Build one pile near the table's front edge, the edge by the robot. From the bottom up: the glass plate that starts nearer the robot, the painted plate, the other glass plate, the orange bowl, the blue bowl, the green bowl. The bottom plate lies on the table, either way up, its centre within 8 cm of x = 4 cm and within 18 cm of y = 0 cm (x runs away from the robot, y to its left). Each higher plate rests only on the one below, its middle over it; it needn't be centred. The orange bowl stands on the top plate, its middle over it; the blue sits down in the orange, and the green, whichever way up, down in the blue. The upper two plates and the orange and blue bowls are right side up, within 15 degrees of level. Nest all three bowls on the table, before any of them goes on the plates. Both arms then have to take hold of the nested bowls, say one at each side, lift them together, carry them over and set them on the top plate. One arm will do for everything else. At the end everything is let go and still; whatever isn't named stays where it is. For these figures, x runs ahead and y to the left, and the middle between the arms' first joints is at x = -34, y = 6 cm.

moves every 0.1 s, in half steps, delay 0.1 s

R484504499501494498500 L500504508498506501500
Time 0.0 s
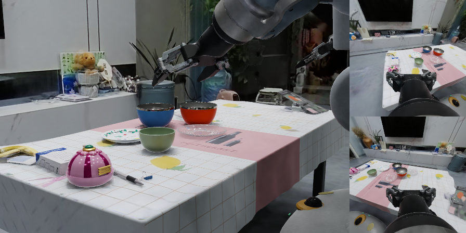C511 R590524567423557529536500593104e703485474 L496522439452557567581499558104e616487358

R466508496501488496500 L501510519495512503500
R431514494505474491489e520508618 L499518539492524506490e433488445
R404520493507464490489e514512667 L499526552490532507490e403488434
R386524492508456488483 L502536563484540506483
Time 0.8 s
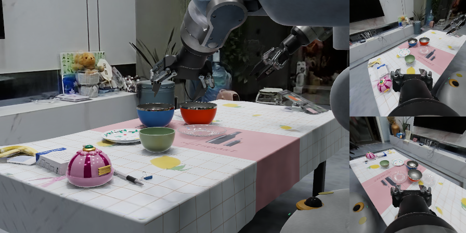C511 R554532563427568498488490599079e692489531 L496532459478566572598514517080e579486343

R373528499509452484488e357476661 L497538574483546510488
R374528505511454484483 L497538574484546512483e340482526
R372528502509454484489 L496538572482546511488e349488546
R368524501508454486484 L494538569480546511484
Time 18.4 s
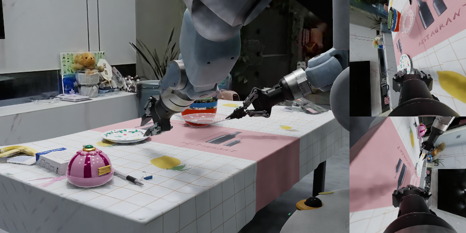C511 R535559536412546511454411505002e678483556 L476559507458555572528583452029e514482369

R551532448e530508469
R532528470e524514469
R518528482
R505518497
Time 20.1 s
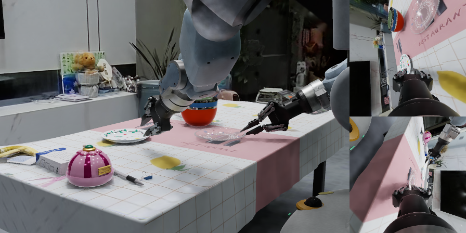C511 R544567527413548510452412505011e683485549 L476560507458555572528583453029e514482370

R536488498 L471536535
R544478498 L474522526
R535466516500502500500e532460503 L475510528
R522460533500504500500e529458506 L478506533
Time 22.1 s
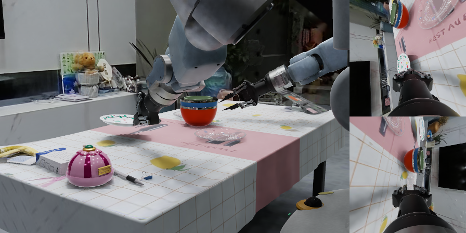C511 R537559599416545531457411516028e679481556 L469558517458556571528583452002e513487378

L501496504
L501496504
L499496504
L499496504
L499496504
L499496504
L499496504
L499496502
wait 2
L512498501500502500499
L525498501500506500499
L557502498500514500499
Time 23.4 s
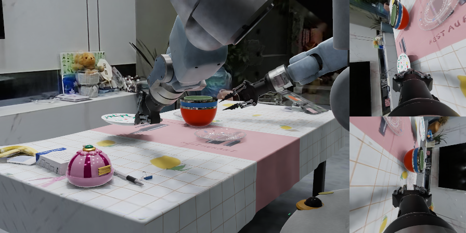C511 R537559599416546531457411516028e678481556 L470557517458555572528583452002e513487378

L581506494499518498499
L601506496497522497499
L609504498496524499499
L614504496497526497499e514500479
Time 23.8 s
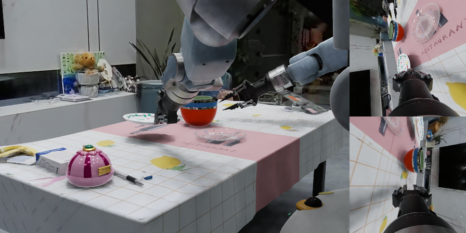C511 R537559599416546531457411516028e678481556 L486557517468556576521583448002e514485374

L618506495497526497499e516502480
L612504495499524498499
L613502498499526498499
L606508493496524499499
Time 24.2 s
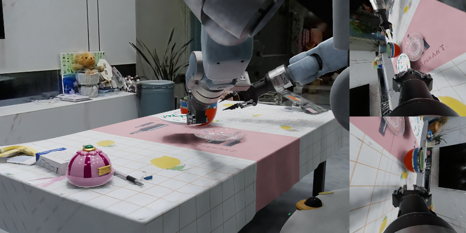C511 R537559599416546531457411516028e678481556 L509557517483558580511582443002e516485371

L600510494496522499499
L578520496499516498499
L557526498499512498499
L530532496499506498499
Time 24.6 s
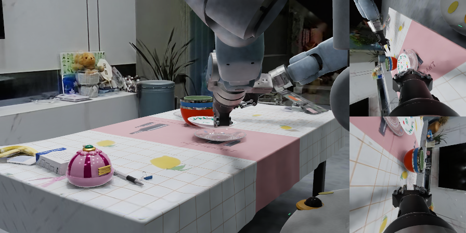C511 R537559599416546531457411516028e678481556 L526560516495559581503581441002e516486371

L511532497e515516500
L505524497e515514500
L503514497
L501506498500500500514
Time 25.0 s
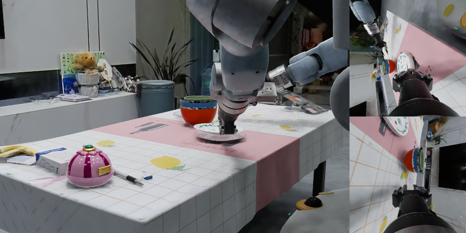C511 R537559599416546531457411516028e678481556 L529564516496559580503580441002e518488371

L501504498500500500510
L502504499500500500507
L502504499
L502504499
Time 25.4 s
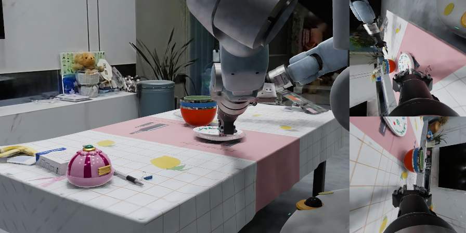C511 R537559599416546531457411516028e678481556 L528564516496559581502581441011e518488371

L502504499
L502504499
L503504497
L501504498
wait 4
R483522508 L502498499492500500500
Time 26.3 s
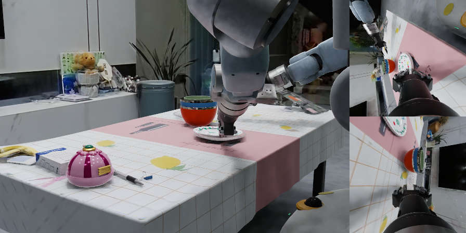C511 R537559599416546531457411516028e678482556 L529565516496559580503581441011e518489372

R467544513 L502494499486500498500
R466540515 L501482504478500498505
R472522517 L499480502467500499505
R468508518 L499470498469502499507
